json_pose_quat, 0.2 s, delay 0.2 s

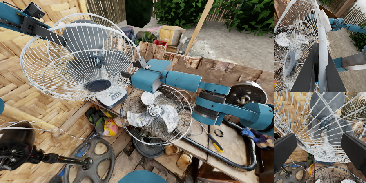R 596 96 487, 48 86 -17, 87 -48 -1, 71. L 523 267 634, -3 -87 -48, -80 -27 53, 2. Camera 270 4 727, 64 14 -76, 13 -99 -7
{"right": {"position": [0.596, 0.096, 0.487], "rotation": [0.330, -0.660, -0.386, -0.554], "gripper": 0.071}, "left": {"position": [0.523, 0.267, 0.634], "rotation": [0.459, 0.766, -0.394, 0.217], "gripper": 0.002}}

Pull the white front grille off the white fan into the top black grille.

{"right": {"position": [0.588, 0.093, 0.492], "rotation": [0.334, -0.657, -0.389, -0.553], "gripper": 0.072}, "left": {"position": [0.517, 0.265, 0.639], "rotation": [0.458, 0.772, -0.391, 0.205], "gripper": 0.000}}
